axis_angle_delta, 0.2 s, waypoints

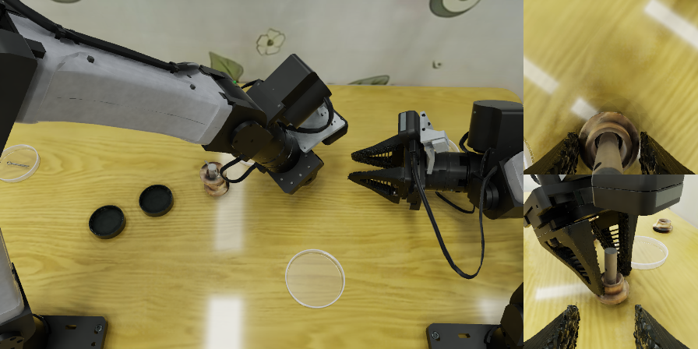R 248 -135 64, 18 97 -19, 98 -18 -1, 36. L 265 -53 31, 29 -40 -87, -81 -59 0, 41. Camera -86 1 564, 54 2 -84, 2 -100 0

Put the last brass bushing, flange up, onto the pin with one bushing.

right position: 0.0 0.0 0.0; rotation: 0.11 0.49 0.87 0.1; gripper: 3.7
left position: 0.0 0.1 1.1; rotation: 0.84 0.44 0.32 0.4; gripper: 4.1
